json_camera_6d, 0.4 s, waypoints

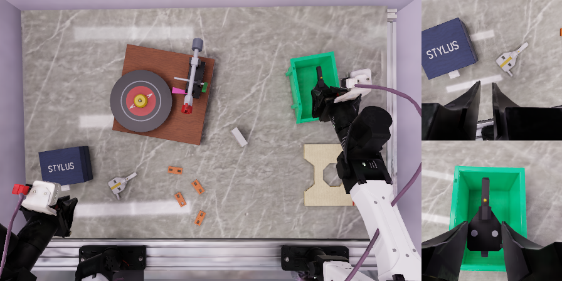R 294 -130 727, -15 -87 48, 98 -18 -1, 44. L -338 143 667, 14 -63 77, 98 20 -1, 14. Camera 856, -1 0 -100
{"right": {"position": [0.294, -0.130, 0.727], "rotation": [-0.093, -0.466, -0.880, 0.984, -0.177, -0.010], "gripper": 0.044}, "left": {"position": [-0.338, 0.143, 0.667], "rotation": [0.152, -0.752, -0.642, 0.979, 0.204, -0.008], "gripper": 0.014}}

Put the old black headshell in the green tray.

{"right": {"position": [0.297, -0.134, 0.775], "rotation": [-0.080, -0.502, -0.861, 0.986, -0.168, 0.006], "gripper": 0.033}, "left": {"position": [-0.338, 0.143, 0.667], "rotation": [0.153, -0.750, -0.643, 0.978, 0.206, -0.009], "gripper": 0.015}}
